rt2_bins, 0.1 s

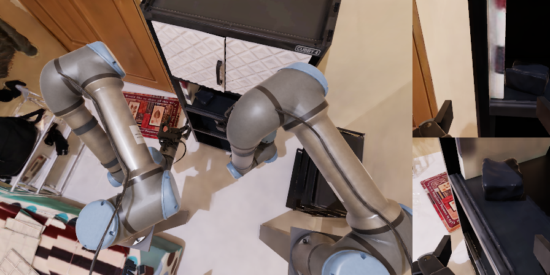R 528 76 660, 45 64 -62, 82 -57 1, 87. L 479 285 664, 99 -3 -14, -3 -100 0, 88. Camera 87 -5 1618, 31 14 -94, 18 -98 -8

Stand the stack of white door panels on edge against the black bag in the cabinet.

0 115 118 132 129 128 125 1 128 128 128 128 128 128 0
